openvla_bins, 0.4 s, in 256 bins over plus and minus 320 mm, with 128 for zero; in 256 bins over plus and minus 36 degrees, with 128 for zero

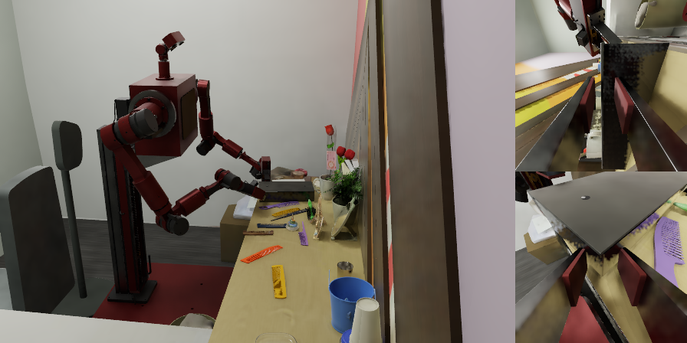R 11 113 2171, 56 34 76, 73 24 -65, 33. L 46 48 2289, 4 35 -94, -1 94 35, 20. Camera 882, 0 -94 -34

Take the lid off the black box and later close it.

128 128 128 128 128 128 85 128 128 128 130 129 127 0
